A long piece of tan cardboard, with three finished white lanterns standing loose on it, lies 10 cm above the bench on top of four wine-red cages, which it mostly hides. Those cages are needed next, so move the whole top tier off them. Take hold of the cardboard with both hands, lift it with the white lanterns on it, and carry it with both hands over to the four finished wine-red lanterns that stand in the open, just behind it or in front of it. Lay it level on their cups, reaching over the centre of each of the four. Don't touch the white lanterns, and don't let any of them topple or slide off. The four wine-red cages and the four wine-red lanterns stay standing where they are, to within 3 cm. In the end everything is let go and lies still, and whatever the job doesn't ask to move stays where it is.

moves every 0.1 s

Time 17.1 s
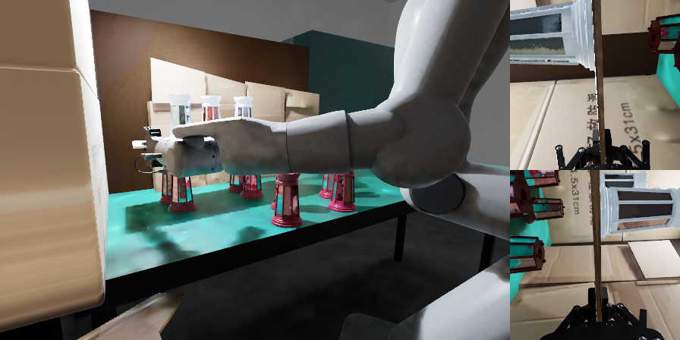C512 R500523498411499454501400500005e634510504 L432523421437499578499600501004e549510349

R525502492 L525502492
R532502490 L532502490
R536503489 L536503489
R537503489 L537503489
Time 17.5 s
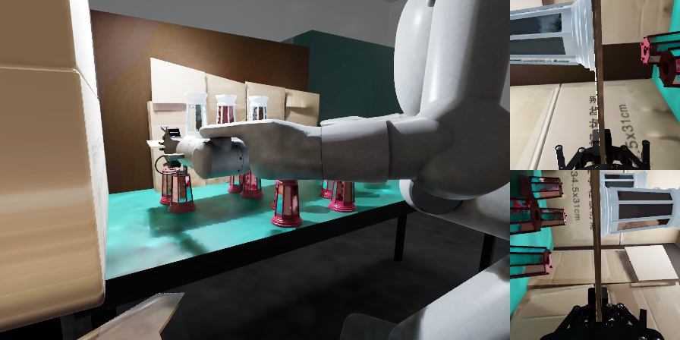C512 R510522495411499454501400500005e645509503 L443523418437499577499600501004e558513343

R535504490 L535503490
R535504490 L535503490
R536503489 L536503490
R536503489 L536503490
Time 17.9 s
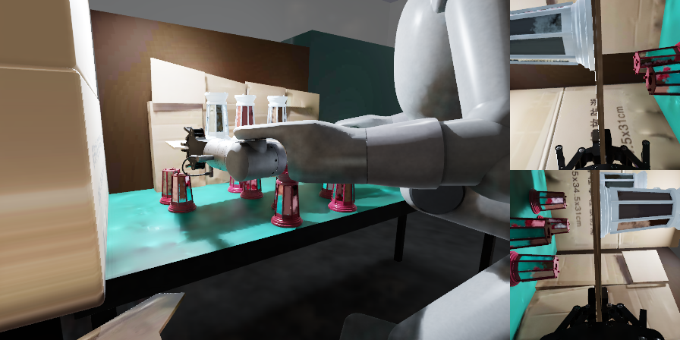C512 R526522491411499454501400500005e660504501 L458523414437499577499600501004e573513336

R536503489 L536503490
R536503489 L536503490
R535503490 L535503490
R536505490 L535505490
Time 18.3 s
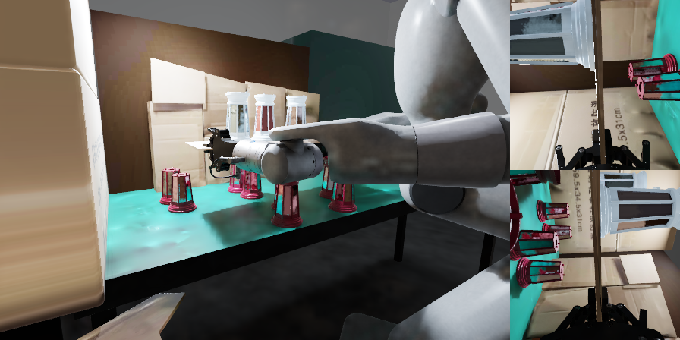C512 R540523487411499454501400500005e672497499 L472523411437499577499600501004e586511331

R537506489 L536506490
R536507489 L536507489
R535509489 L535509489
R535512489 L535512490
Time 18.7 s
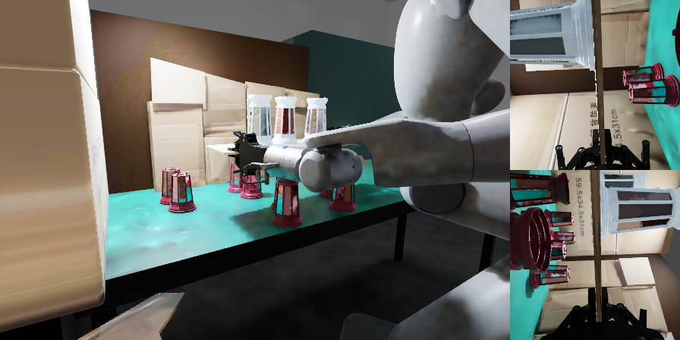C512 R554525484411499454501400500005e681489496 L486525407437498578499600501004e598506327

R535513490 L535513490
R522508493 L522508494
R519507494 L519507494
R521506494 L521505494
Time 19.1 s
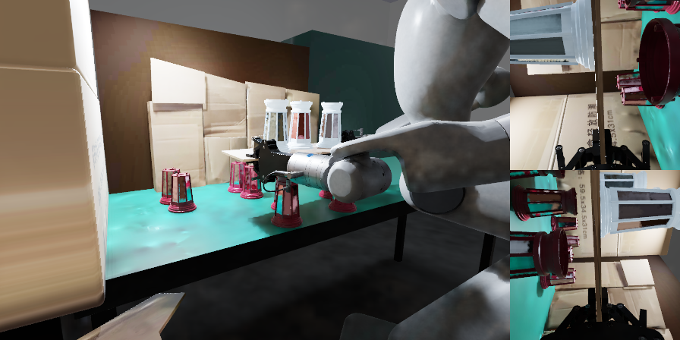C512 R562527481411499454501400500005e686484494 L495528405437499578499600501004e605502326

R522508494 L522508494
R513505496 L513505496
R510506497 L509506497
R509507497 L509507498
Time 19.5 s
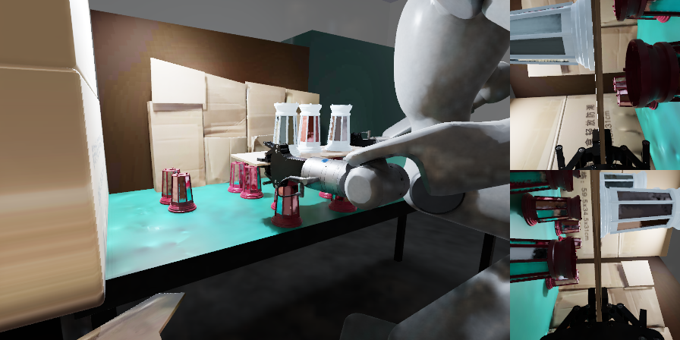C512 R569530480411499454501400500005e689481492 L501530403437499578499600501004e610499325

R509509497 L510509497
R508508497 L508508497
R505505498 L505505498
R502505499 L502505499
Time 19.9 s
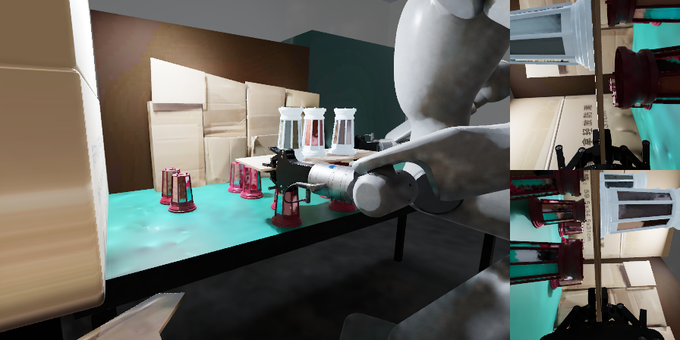C512 R571532479411500454500400500005e689481492 L504533402437499578499600501004e611499325

R501507500 L501506500
R500507500 L500507500
R500507500 L500506500
R500506500 L500505500
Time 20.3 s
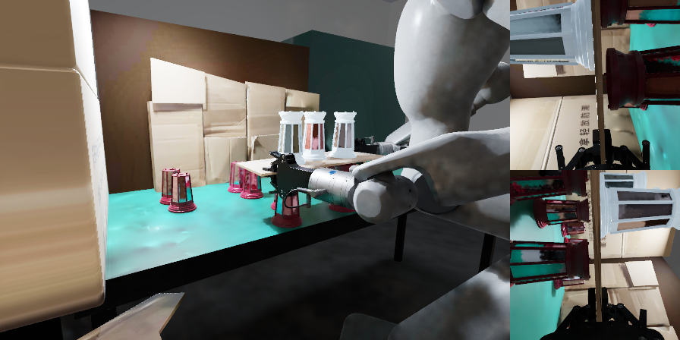C512 R572534479411500454500400500005e688482492 L504535403437499578500600501004e611499325

R500504500 L500503500
hold
hold
hold
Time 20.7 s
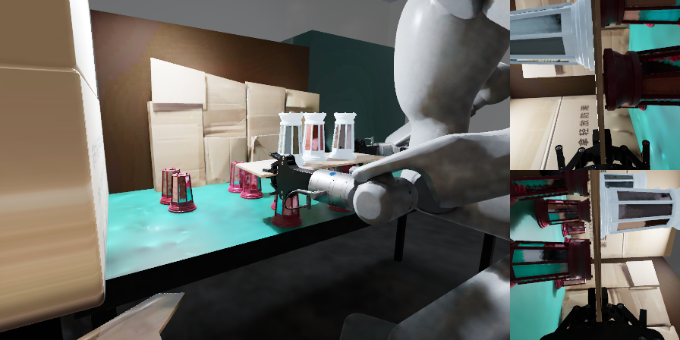C512 R572535479411500454500400500005e688482492 L504536403437499578500600501004e610499325

R500501500500501500540 L500500499500500500540
R501500500500501500540 L500500499500500500540
R502500500500500500540 L501501498500500500540
R502501501500500499539 L502501497499500500539
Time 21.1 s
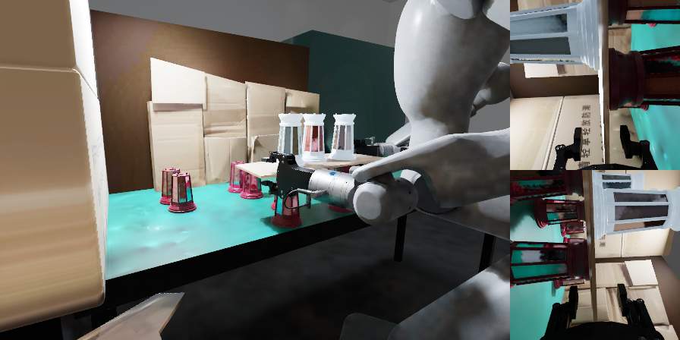C512 R572535479411499455501400500051e689481492 L504535402437498578499600501051e611499325

R513502507500500499526 L509503488499500499526
R524502512500500499514 L516502479499500500514
R529502513 L519502474
R527501512 L518501477
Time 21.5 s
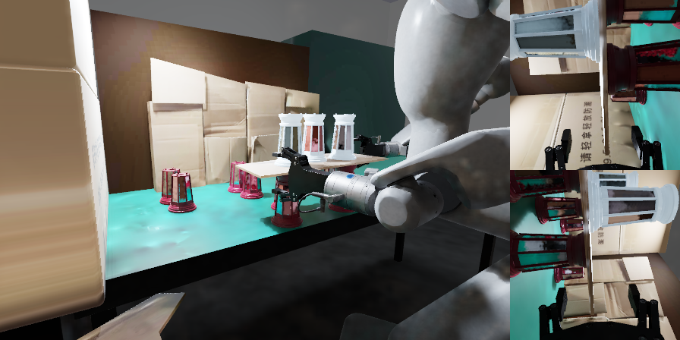C512 R580534483411499455501400501071e690477493 L510534395437498578498600501070e614494322

R523501510 L515500480
R517501507 L511500485
R515490506 L510490487
R516479507 L510479487
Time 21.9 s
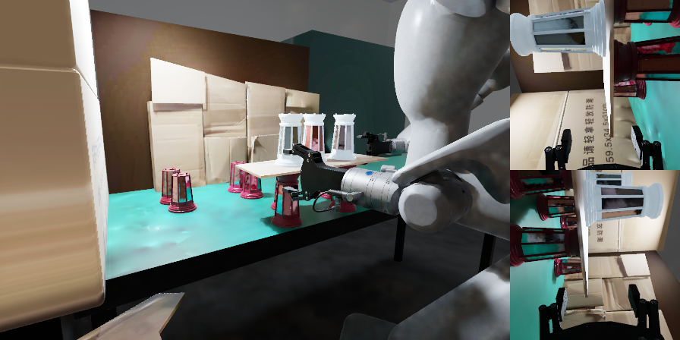C512 R586532487411499455501400500071e692471494 L514532390437498578498600501070e618488320

R511486503 L507486491
R506498499 L503498496
L500502499
L500502499
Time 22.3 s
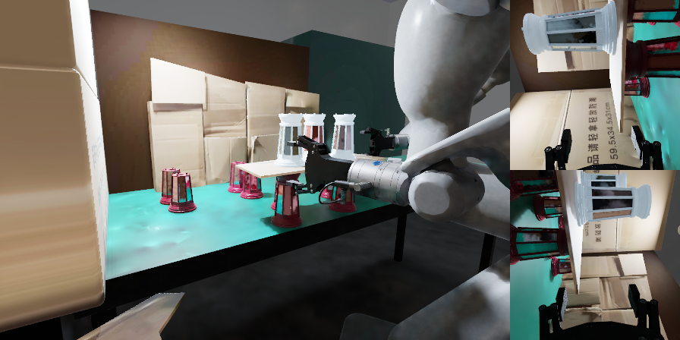C512 R588528487411500455500400500071e694467494 L516528388437498578499600501070e620485319

L500502499
hold
hold
hold
